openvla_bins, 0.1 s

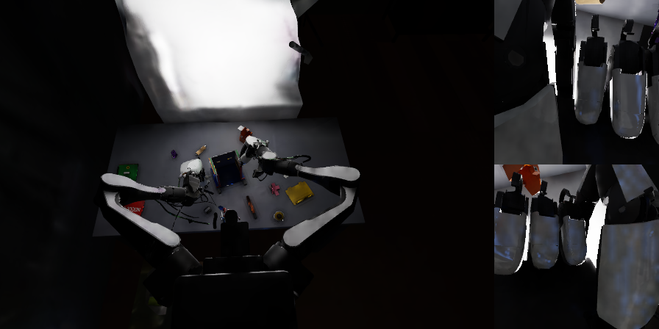R -33 -24 1218, -88 22 41, -14 71 -69, 0, tips 40 85 66, 40 61 72, 24 76 9, 40 74 -4, 55 73 -17. L -195 63 1277, 67 13 74, -34 -83 45, 15, tips 33 -91 71, 32 -49 73, 19 -71 12, 33 -72 -1, 47 -71 -13. Camera 1194, 1 -48 -88

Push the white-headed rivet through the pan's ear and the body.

128 128 128 128 128 128 0 128 128 128 128 128 128 128 128 128 128 128 128 128 128 128 130 128 128 128 129 129 0 128 128 128 128 128 128 128 128 128 128 128 128 128 128 128
